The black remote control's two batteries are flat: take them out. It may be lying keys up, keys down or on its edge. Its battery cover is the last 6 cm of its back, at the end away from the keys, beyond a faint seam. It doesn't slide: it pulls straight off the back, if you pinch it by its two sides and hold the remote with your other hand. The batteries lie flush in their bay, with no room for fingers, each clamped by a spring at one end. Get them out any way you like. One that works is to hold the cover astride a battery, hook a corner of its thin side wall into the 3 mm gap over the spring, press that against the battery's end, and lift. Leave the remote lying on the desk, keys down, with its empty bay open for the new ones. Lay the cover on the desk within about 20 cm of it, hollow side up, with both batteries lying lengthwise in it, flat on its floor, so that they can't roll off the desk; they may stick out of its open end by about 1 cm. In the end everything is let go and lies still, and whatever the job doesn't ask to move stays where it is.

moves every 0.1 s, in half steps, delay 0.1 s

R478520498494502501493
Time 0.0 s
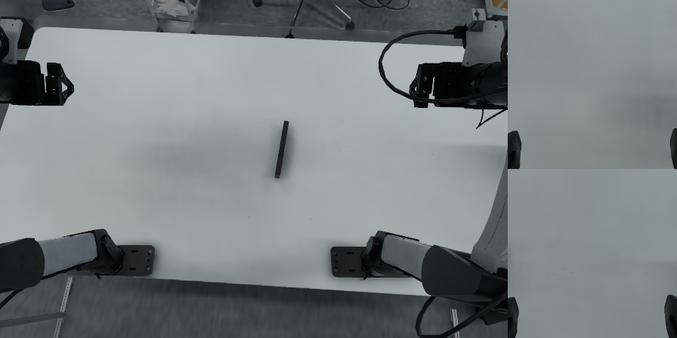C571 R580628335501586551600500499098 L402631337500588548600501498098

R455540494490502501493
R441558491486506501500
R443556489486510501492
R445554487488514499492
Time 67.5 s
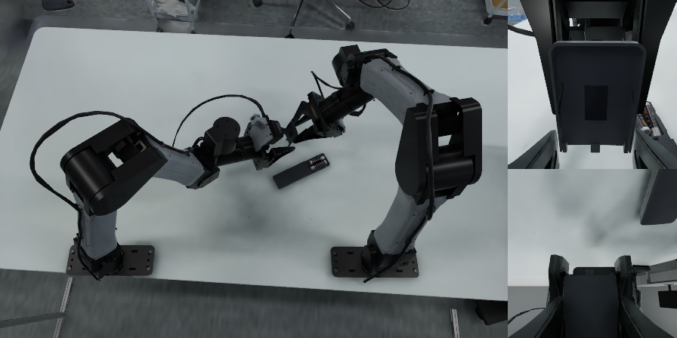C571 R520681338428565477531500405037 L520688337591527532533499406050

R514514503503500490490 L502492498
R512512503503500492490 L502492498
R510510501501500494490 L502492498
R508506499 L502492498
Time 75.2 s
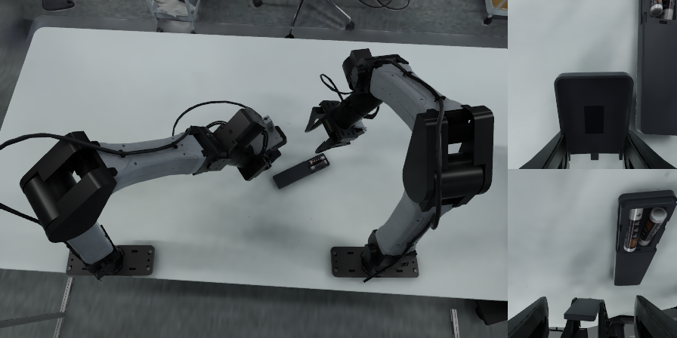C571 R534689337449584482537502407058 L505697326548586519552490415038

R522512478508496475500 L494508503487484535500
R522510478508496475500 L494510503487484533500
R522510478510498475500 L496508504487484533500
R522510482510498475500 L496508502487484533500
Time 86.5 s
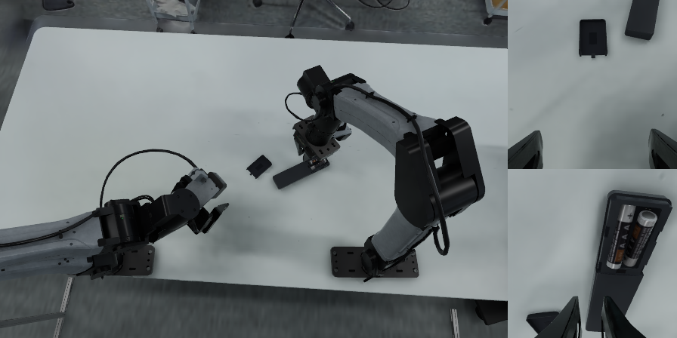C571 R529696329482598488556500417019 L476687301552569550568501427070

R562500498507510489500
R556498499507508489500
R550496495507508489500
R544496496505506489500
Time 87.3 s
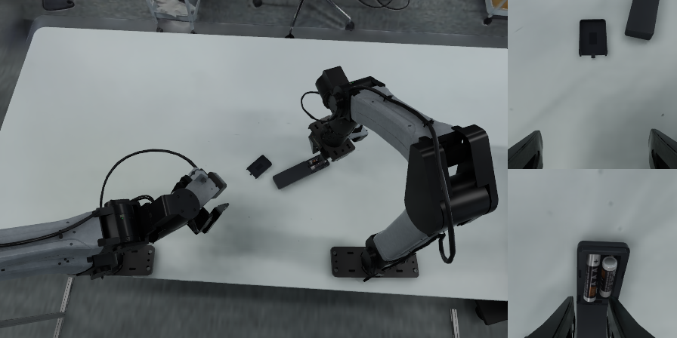C571 R539697330485599492551500414023 L476687301552569550568501427070

R531498493503506492500
R528498493503504492500
R526498494503504494500
R526498494503504494500
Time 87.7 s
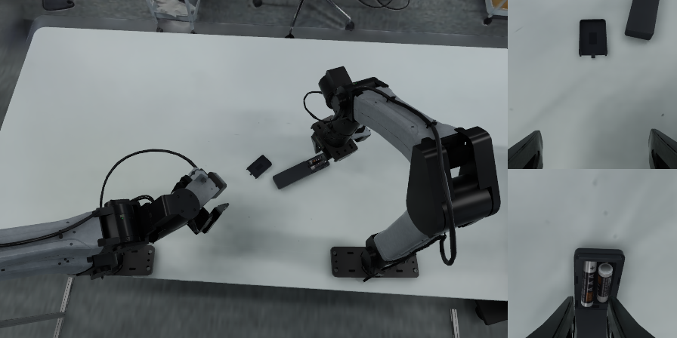C571 R540697330486599492551501414023 L476687301552569550568501427070

R523498492503504494500
R518496496501504494500
R512498497
R508500499
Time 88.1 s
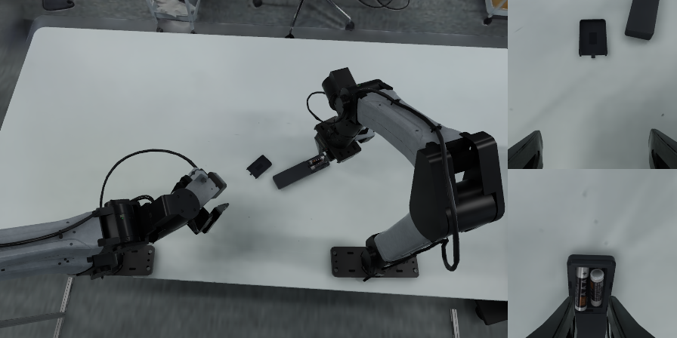C571 R542696330488599494550501413023 L476687301552569550568501427070

hold
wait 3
R502510498498500498500
R504518500494500497500
R504516498494500497500
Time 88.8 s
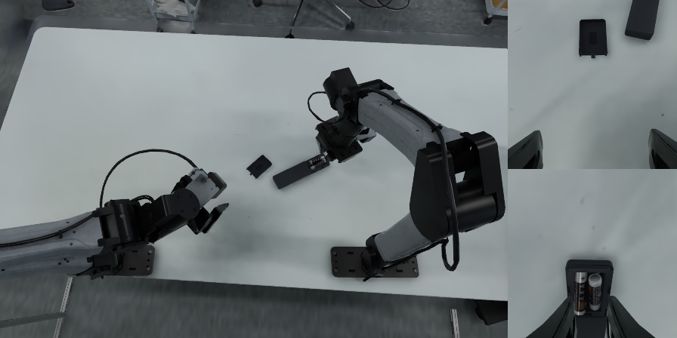C571 R543697330489599494549500413023 L476687301552569550568501427070

R504522500492500497496
R502528500492500497500
R502528500490500497500
R500528498492500497500
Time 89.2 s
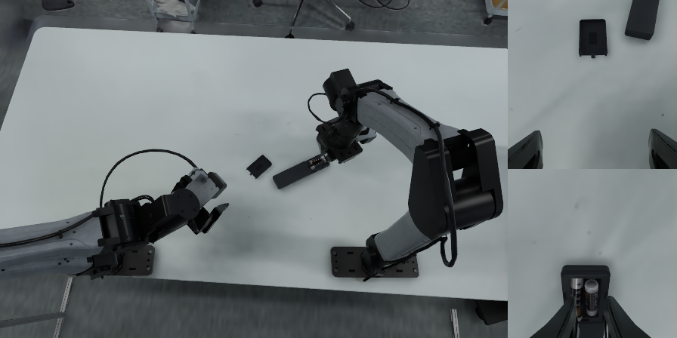C571 R544698330490599492549498413021 L476687301552569550568501427070

R500528500492500497500
R500524500492500497500
R500524498492498497500
R498524500494498499500
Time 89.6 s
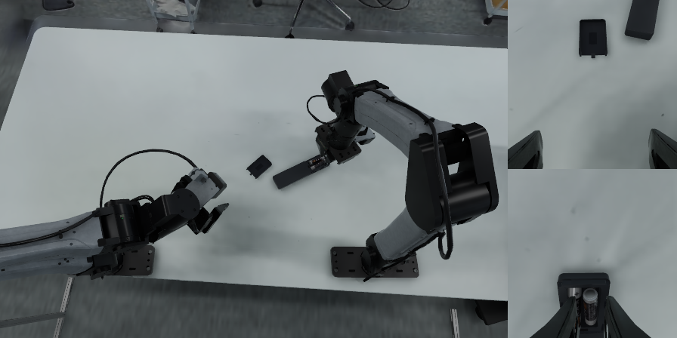C571 R544700329491599490549496413021 L476687301552569550568501427070

R498520502
R498518500494500499500
R500516498494500499500
R500516498494500499500
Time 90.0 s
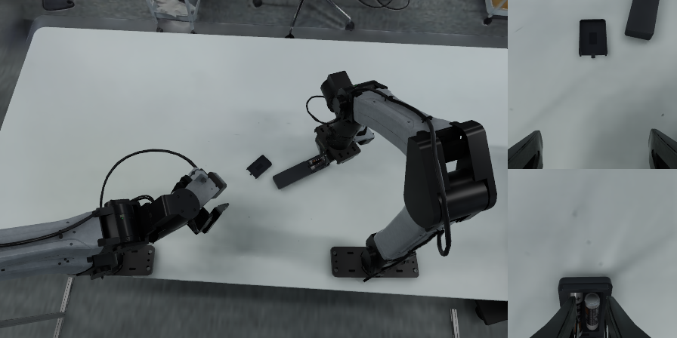C571 R544701330491599490549496413021 L476687301552569550568501427070

R498514498
R500514498
R498510500
R498504502
R498504502
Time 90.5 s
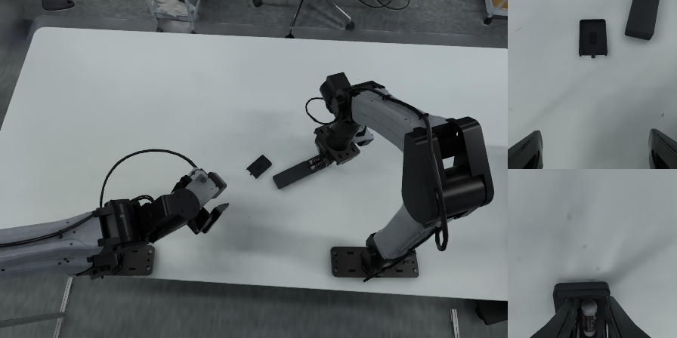C571 R544702329492599488549493413021 L476687301552569550568501427070

R498504502
R498502502500498500493
R498502502500500500493
hold
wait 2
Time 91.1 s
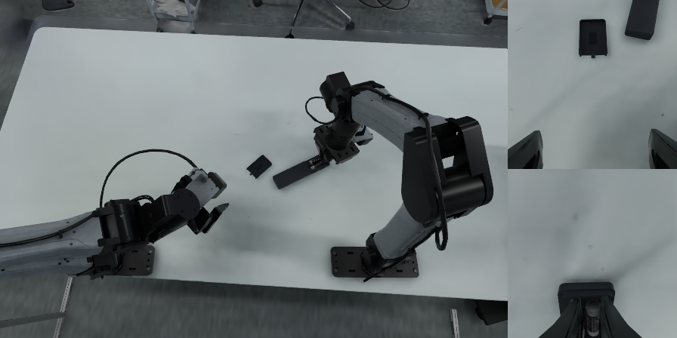C571 R544703330491599489549494413014 L476687301552569550568501427070

hold
R500502500498498500494
R500502500498498498494
hold
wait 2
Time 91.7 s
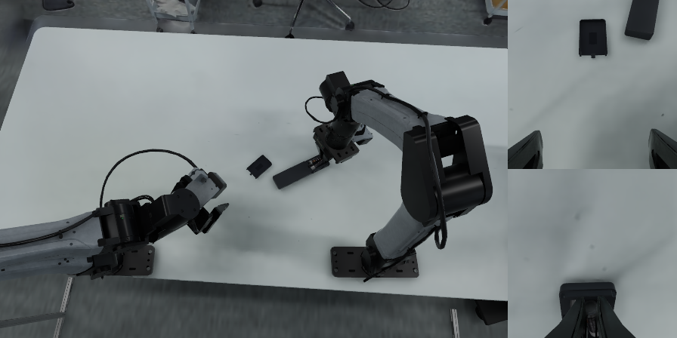C571 R544703330491599488549494413010 L476687301552569550568501427070

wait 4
R500496500502500500500
R500490502
R500480502504500502500
R500470504508500503500
R498458504512502503500
R498446504514502505500
R476440504507496507500
R452442504497490508500
R425456509497488512500
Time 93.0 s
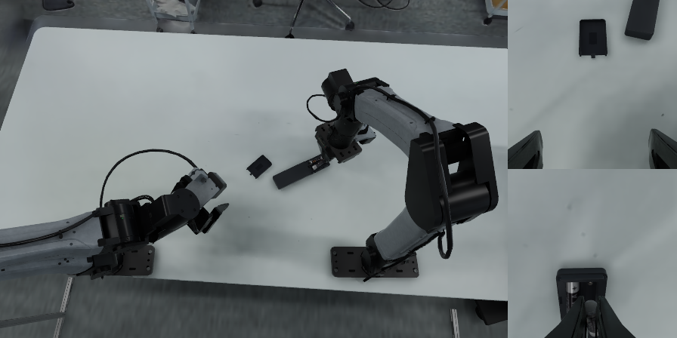C571 R544698329491599488549494413010 L476687301552569550568501427070

R402478507497484516500
R407490494496486518500
R407490492494486521500
R401488495496486522500
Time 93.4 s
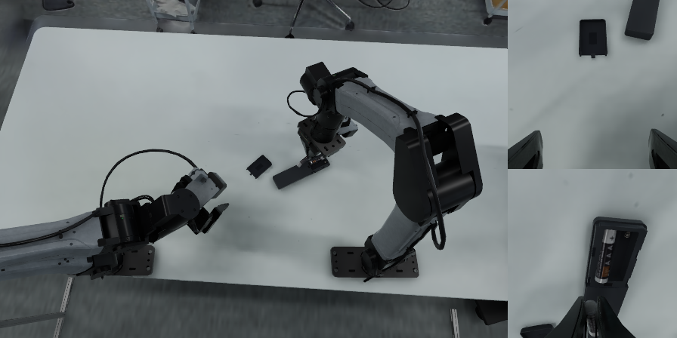C571 R532696330489598485557494418010 L476687301552569550568501427070

R405488497496488520500
R407488494496488520500
R413486498498490520500
R419486497498490520500
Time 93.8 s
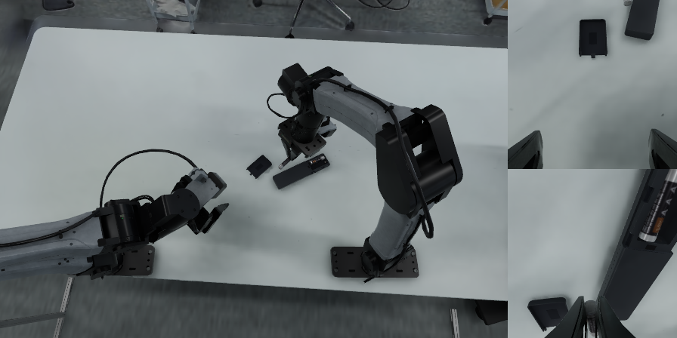C571 R520697329484597481563495423010 L476687301552569550568501427070

R429486496498492518500
R445484497497494516500
R458492498499496512500
R464498499501496512500
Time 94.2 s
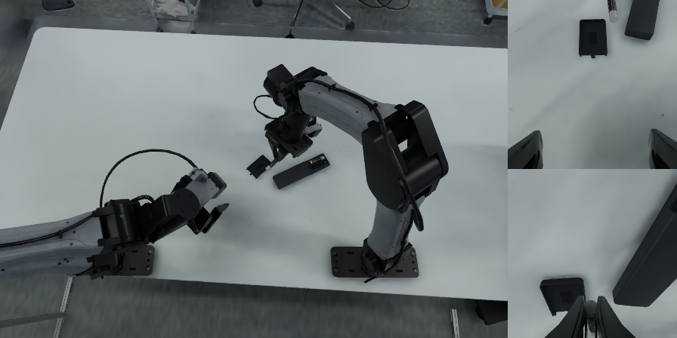C571 R513697329481596478567496426010 L476687301552569550568501427070

R468502497501496510500
R471502495499496510500
R473502492497498508500
R475504490497498508500
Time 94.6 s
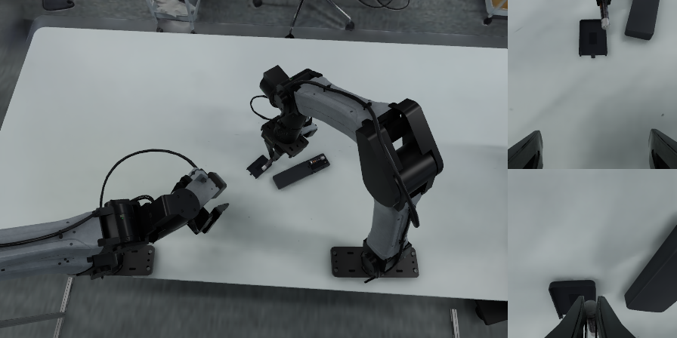C571 R510700330479595479567498426010 L476687301552569550568501427070

R475504490499496508500
R477498490499496508500
R483496488497498506500
R485494487497498506500
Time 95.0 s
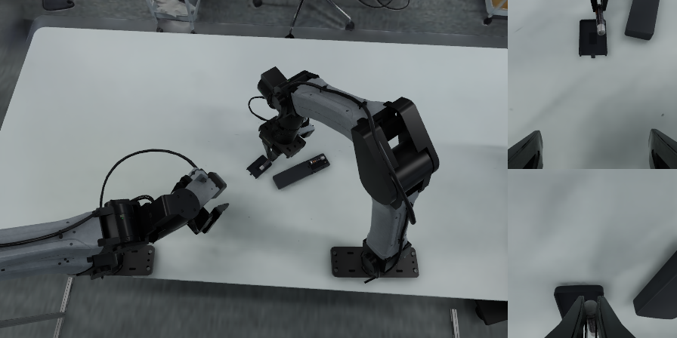C571 R509701330478595479568499427010 L476687301552569550568501427070

R485494487497498506500
R485494487497498506500
R485492487497498506500
R487494489499498506500
R491494493
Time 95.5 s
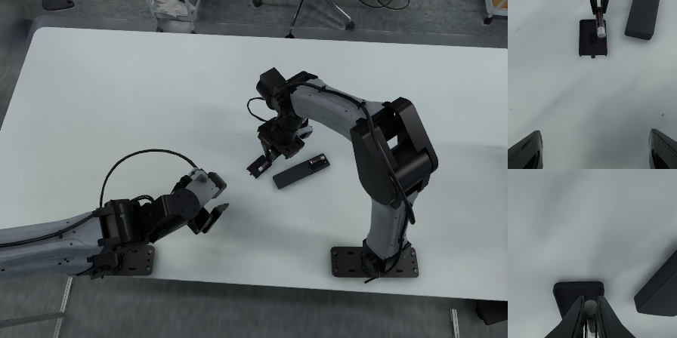C571 R508701329477595478568499427010 L476687301552569550568501427070

R496496496
R502496496
R502496496
R502496498
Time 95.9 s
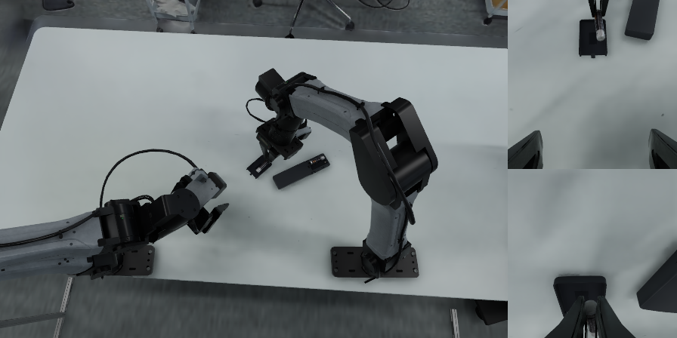C571 R507701329476594477569500427010 L476687301552569550568501427070

R500494502
R500494502
R498492502
R500492502
R500494502
R500496502
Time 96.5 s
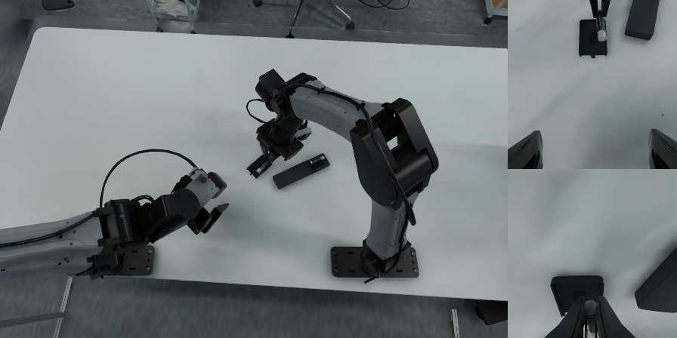C571 R507701328476594477569500427010 L476687301552569550568501427070

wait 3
R496504496496500502500
R489506493492502505500
R489514493490500505500
R491520495492500503500
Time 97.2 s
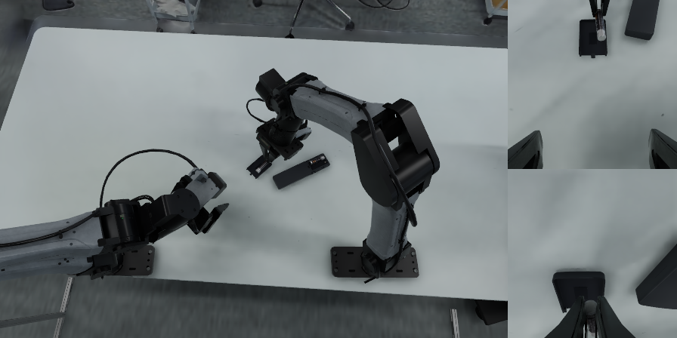C571 R506700328475594477568501427010 L476687301552569550568501427070

R496526496492500501500
R498530496492500499500
R501532494492500497500
R501532494490500497500
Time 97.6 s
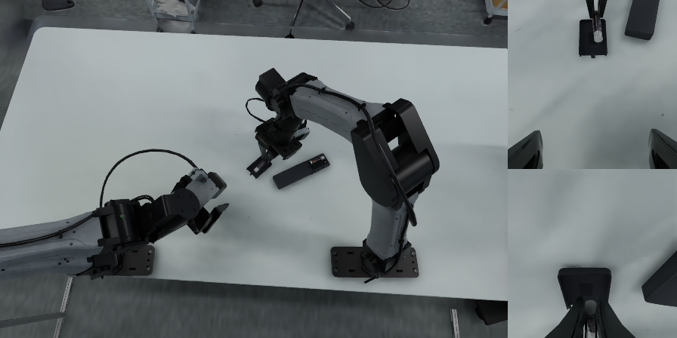C571 R505700329473593477568502427010 L476687301552569550568501427070

R503530494490500497506
R503528494492500497506
R503526494492500497500
R503524494492500497500
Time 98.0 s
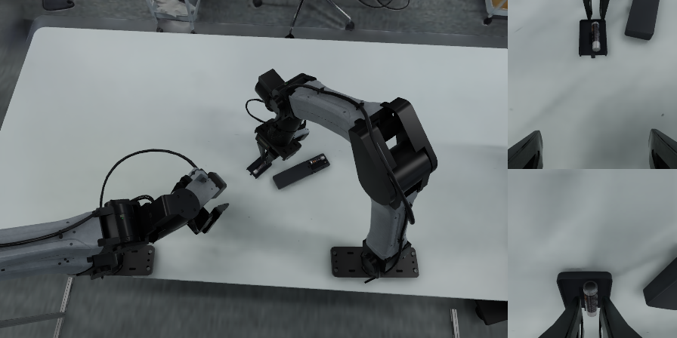C571 R505701328473593476568502427014 L476687301552569550568501427070

R503524494492500497500
R504520496494500497500
R502504498
R500490500500500500500
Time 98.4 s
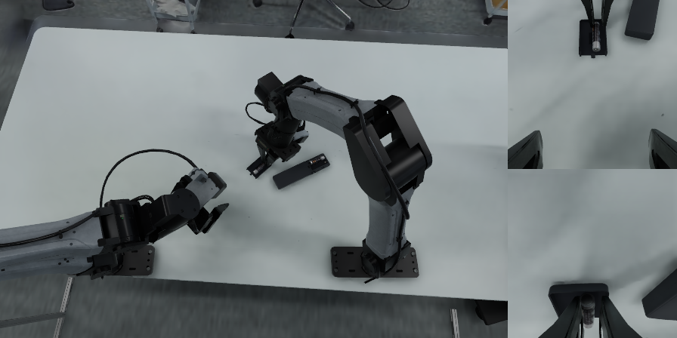C571 R505704328474593474568498427014 L476687301552569550568501427070

R498474504504502504500
R498460504507502505500
R521446506514508495500
R543434508521514484500
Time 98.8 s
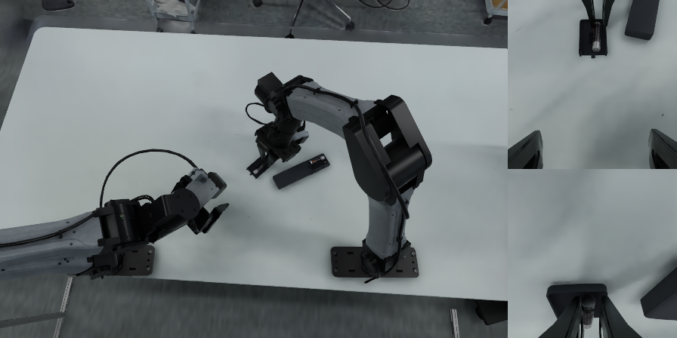C571 R506703327474593473568498427014 L476687301552569550568501427070

R569446512526522478508
R590470516526528472508
R576486513520524476500
R578492519520526476505
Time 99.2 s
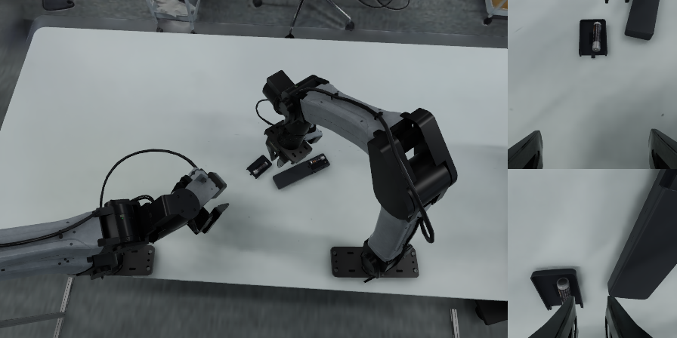C571 R514697326480596481562498422022 L476687301552569550568501427070

R576490519522526476505
R576486519522526478500
R556484521518518482500
R550486520517516484500
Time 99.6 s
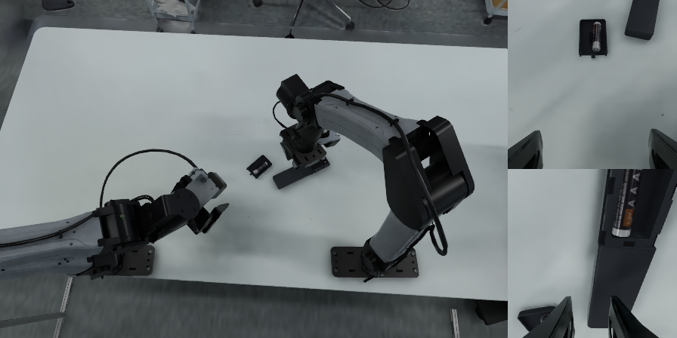C571 R523698326488599488553496415026 L476687301552569550568501427070

R546488516517514486500
R545486514517514486500
R542484516515514489500
R538484517515512489500
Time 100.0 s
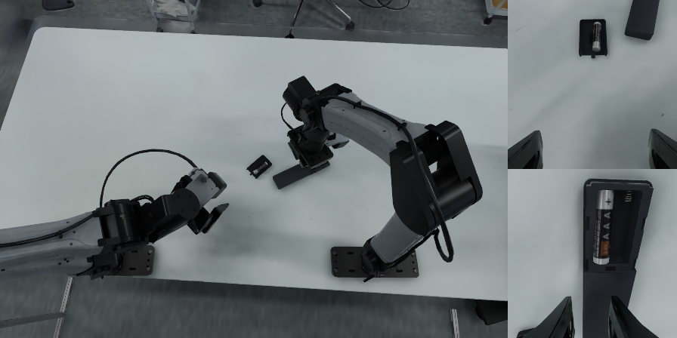C571 R528698326493599492548496413026 L476687301552569550568501427070

R536486517513512491500
R536484515513510491500
R536484515515510491500
R531484513513510491500
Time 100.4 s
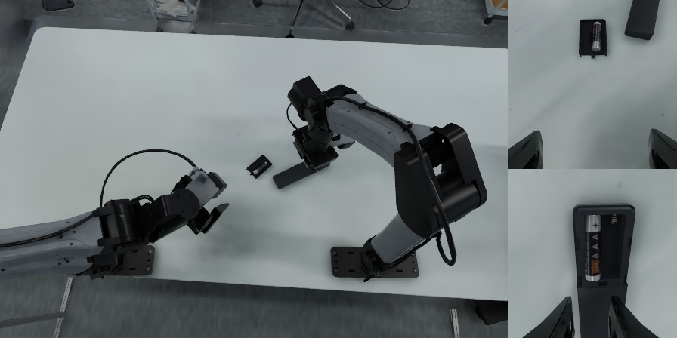C571 R532699327496600494545496411026 L476687301552569550568501427070

R525484512511508493500
R519484512512506495500
R517484512510504495500
R515484513510504495500
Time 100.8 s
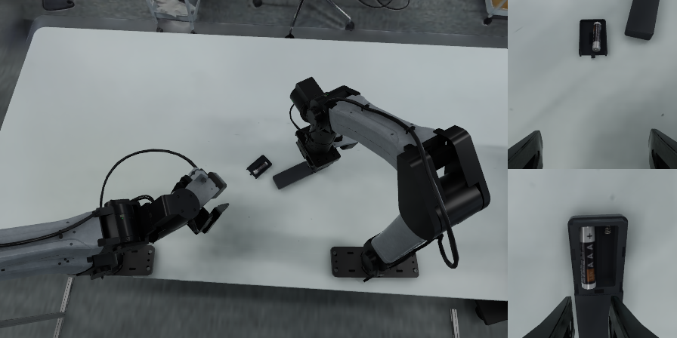C571 R533699327497600495543497410026 L476687301552569550568501427070

R515484513510504495500
R513486511510504497500
R509492507506502497500
R506498501
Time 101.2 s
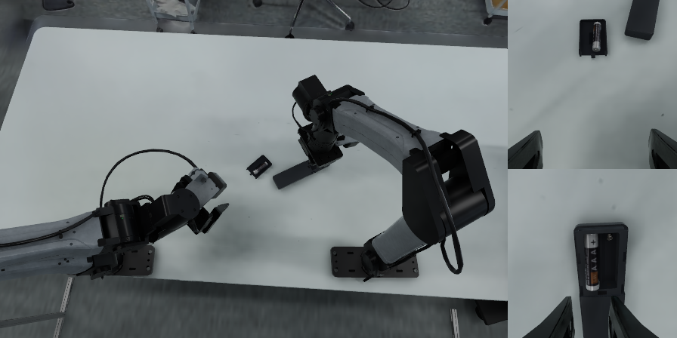C571 R535697328499600499542500409026 L476687301552569550568501427070

hold
hold
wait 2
R498510498496498500494
R496516498494494501494
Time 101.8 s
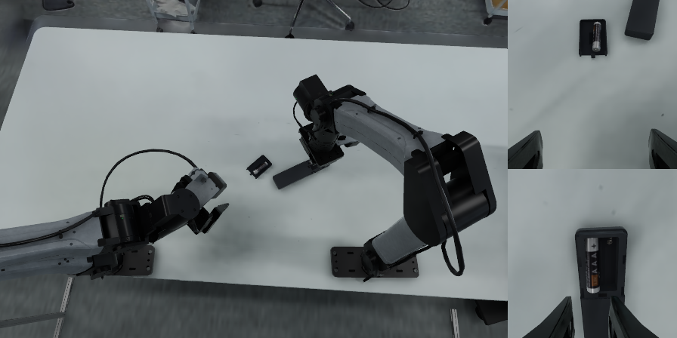C571 R535696329500600500542500409025 L476687301552569550568501427070

R496524498492494499500
R496530498492494499500
R496528498492496499500
R496526496492496499500
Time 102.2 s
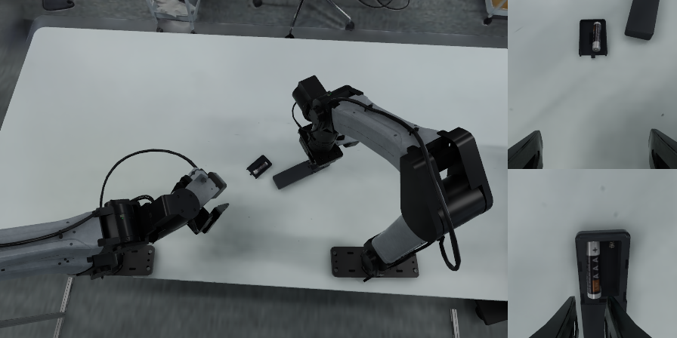C571 R535698329500600499542499409021 L476687301552569550568501427070

R498528496490496499500
R498524496492496499500
R496522496492496501500
R496520496494496501500
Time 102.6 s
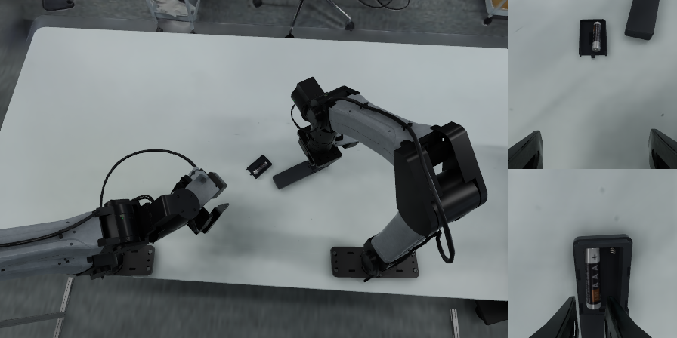C571 R535700329501600497542497409021 L476687301552569550568501427070

R496520496492496501500
R497516494492496501500
R496514496494496501500
R496512496494496501500
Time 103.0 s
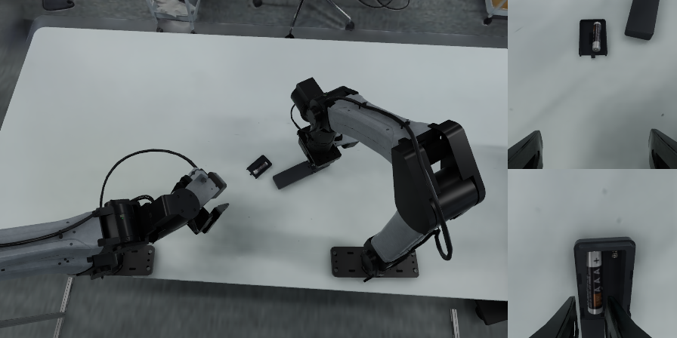C571 R535701329501600497542496410021 L476687301552569550568501427070

R496512496494496501500
R494510497
R494504499
R494500501
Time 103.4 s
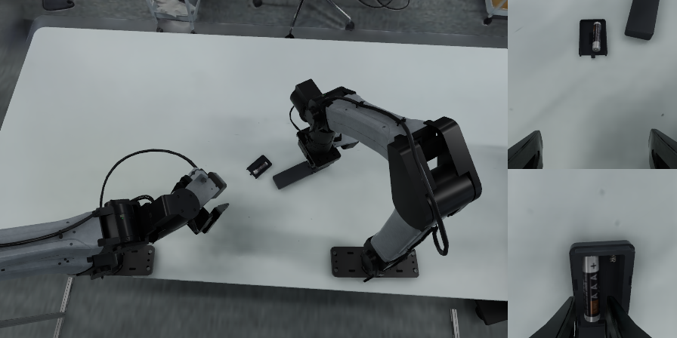C571 R536703329502600494543494410021 L476687301552569550568501427070

R494498501
R496498502
R496498502
R496498504
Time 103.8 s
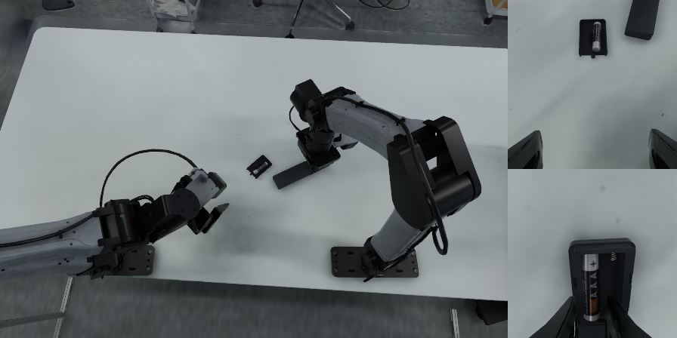C571 R535703328501600494544494410021 L476687301552569550568501427070

R496498504
R498498504
R498496504
R498496504
R496496504
R498498502
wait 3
R500492500
R498486502502500502500
R498488502502500504495
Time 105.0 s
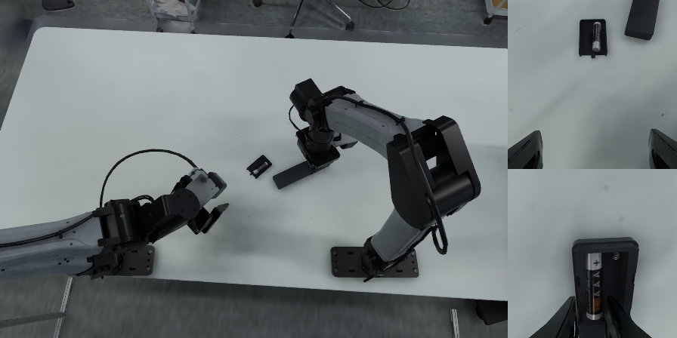C571 R535703329501600494544494410021 L476687301552569550568501427070

R500490498502500502495
R500494498
R500498498500500502500
R500500498
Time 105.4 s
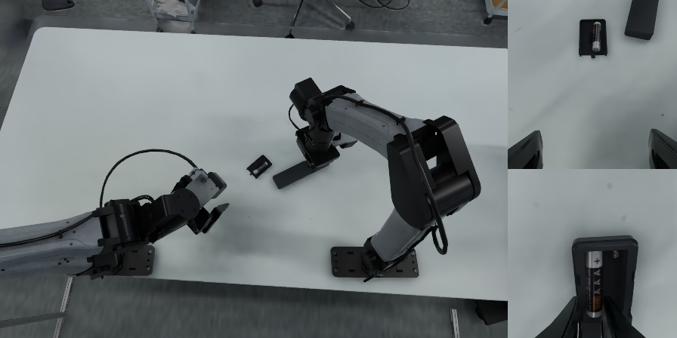C571 R535703329501600494544494410017 L476687301552569550568501427070

R500502498
R500502498500500500491
R502502496498500500491
R502502496
R502502496
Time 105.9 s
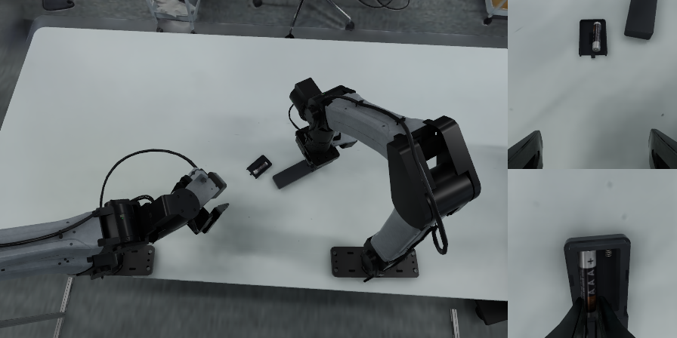C571 R534703329500600494544494410009 L476687301552569550568501427070

R502502496
R502502496
R502502496
R502502498
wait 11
R502498498
R502496498
R500486500504500502500
R500476500506500501500
R500464500510500503500
R500450500512500505500
R474446498508494499500
R449450495501490492500
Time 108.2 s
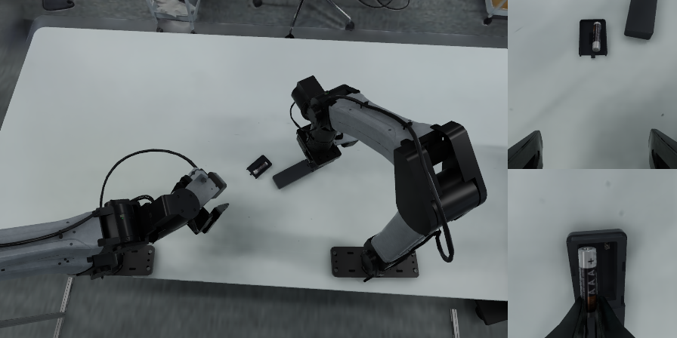C571 R535699328499600495544496410009 L476687301552569550568501427070

R420464503507484491500
R408482506513482491500
R422494501513486489500
R424494501515486489500
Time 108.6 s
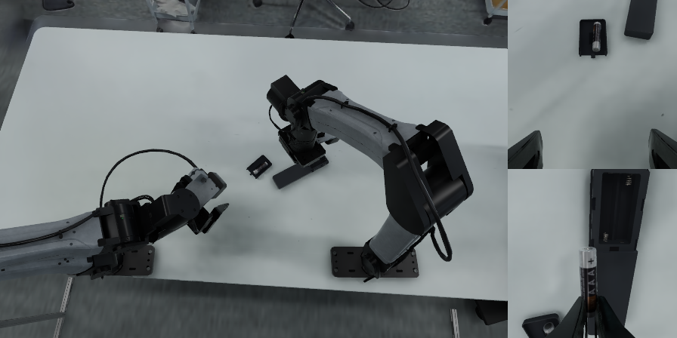C571 R523695327502600496553495416009 L476687301552569550568501427070

R420492503517486488500
R422492503517486488500
R426494505517488490500
R434494506517490490500
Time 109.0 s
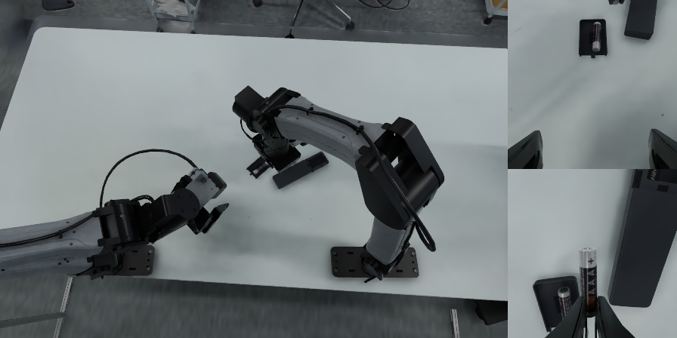C571 R510696325507600500561496421009 L476687301552569550568501427070

R440492505515490491500
R448492505515492493500
R460490506514494495500
R472498507512496495500
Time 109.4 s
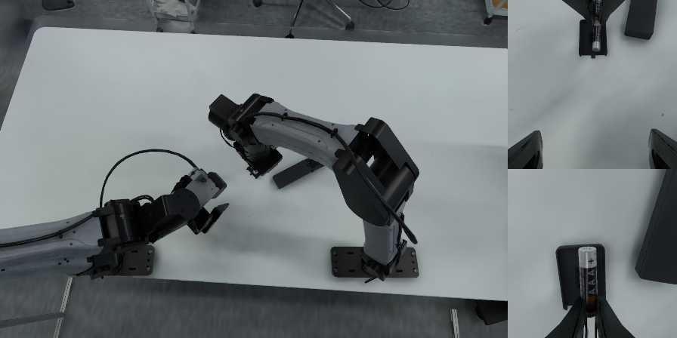C571 R501697325510599505566497425009 L476687301552569550568501427070

R481504508510498495500
R483508508510498495500
R481506508510498497500
R479504508510498499500
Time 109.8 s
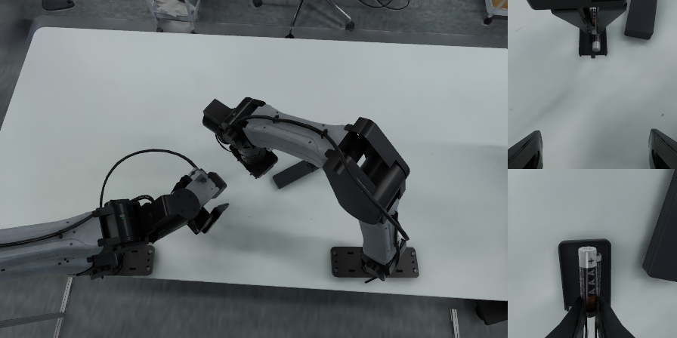C571 R500699324512599505567495426009 L476687301552569550568501427070

R479504508510498499500
R479506508510496499500
R482502506510498499500
R484496505510498499500
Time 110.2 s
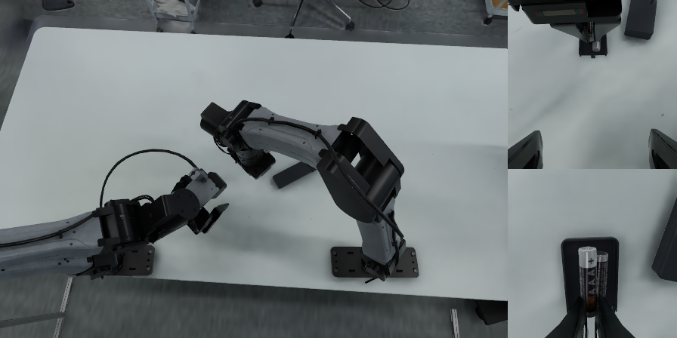C571 R498702324512599506567496426009 L476687301552569550568501427070

R488494505510498499500
R488494505510498499500
R490494505508498499500
R492494505508498497500
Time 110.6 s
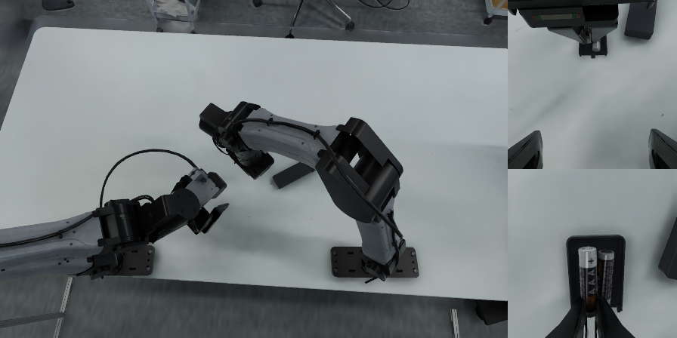C571 R498702324512599507568497427009 L476687301552569550568501427070

R492494505506500499500
R492494505
R494494505
R496496504
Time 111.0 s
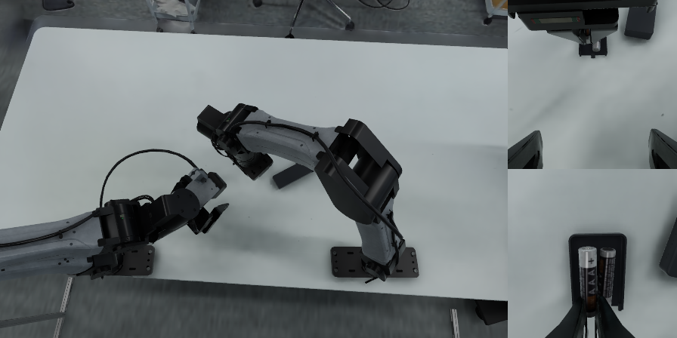C571 R497701325513599509568498427009 L476687301552569550568501427070

R496498502
hold
hold
hold
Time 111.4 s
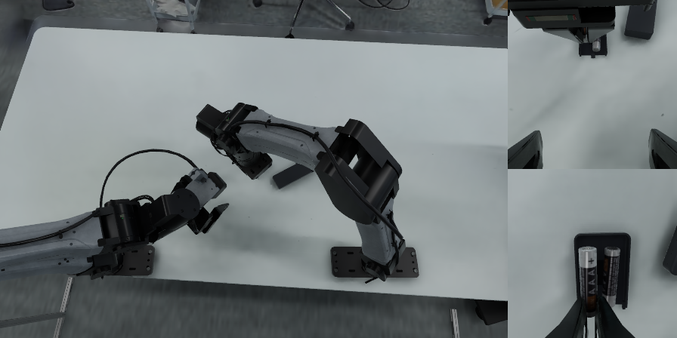C571 R497701325512599510568499427009 L476687301552569550568501427070

hold
R498504496
R495508494496498500500
R495514494
R497518494494500499500
R497516494
